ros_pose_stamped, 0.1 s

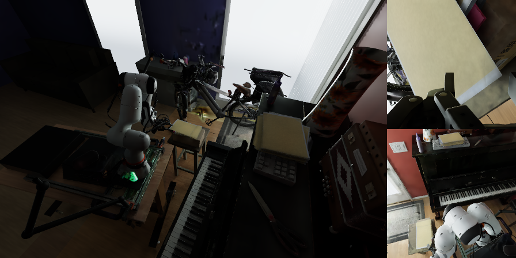R 502 -40 10, 39 -68 -62, -34 52 -78, 53. Camera -556 -518 1102, 69 17 -70, 23 -97 0
pose: {position: {x: 0.5015, y: -0.0405, z: 0.0103}, orientation: {x: -0.249, y: 0.865, z: -0.422, w: 0.104}}
gripper: {position: 0.0526}

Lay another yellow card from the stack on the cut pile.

pose: {position: {x: 0.5148, y: -0.0459, z: 0.0059}, orientation: {x: -0.246, y: 0.854, z: -0.441, w: 0.127}}
gripper: {position: 0.0529}
